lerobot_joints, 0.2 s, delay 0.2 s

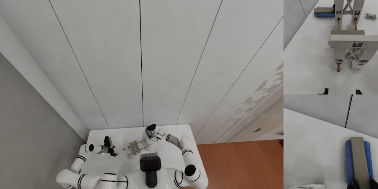R joints 59 105 -139 -57 48 52 36, 449 -78 35, 35 14 -93, 37 -93 0, 29. L joints -11 -59 113 93 -102 -59 65, 297 288 146, 20 -36 -91, -94 -33 -8, 61. Camera -101 45 1355, 66 -3 -75, -8 -100 -2
{"right_j1.pos": 59.2, "right_j2.pos": 104.5, "right_j3.pos": -138.7, "right_j4.pos": -57.0, "right_j5.pos": 48.4, "right_j6.pos": 52.0, "right_j7.pos": 35.7, "right_grip.pos": 47, "left_j1.pos": -11.0, "left_j2.pos": -58.7, "left_j3.pos": 113.3, "left_j4.pos": 92.7, "left_j5.pos": -102.1, "left_j6.pos": -58.6, "left_j7.pos": 64.9, "left_grip.pos": 99}

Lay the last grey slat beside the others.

{"right_j1.pos": 60.1, "right_j2.pos": 99.6, "right_j3.pos": -137.3, "right_j4.pos": -67.4, "right_j5.pos": 49.0, "right_j6.pos": 59.0, "right_j7.pos": 40.0, "right_grip.pos": 0, "left_j1.pos": -11.0, "left_j2.pos": -58.7, "left_j3.pos": 113.3, "left_j4.pos": 92.7, "left_j5.pos": -102.1, "left_j6.pos": -58.6, "left_j7.pos": 64.9, "left_grip.pos": 99}
